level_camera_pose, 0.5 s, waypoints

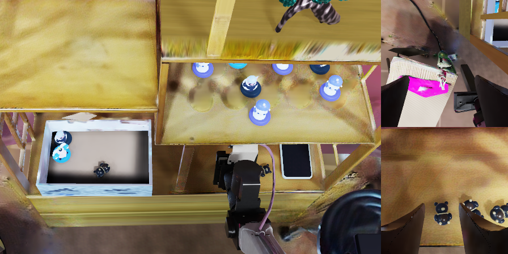R 198 1091 440, -4 44 90, 100 0 4, 45. L -410 858 376, 2 89 45, 100 -3 1, 87. Camera 1166, 8 90 44, 100 -9 0
R550773360496544590600500504045 L398715344502589545600497501087

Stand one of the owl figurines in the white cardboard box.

R550745333487550585599499516046 L398714344502589545600497501087
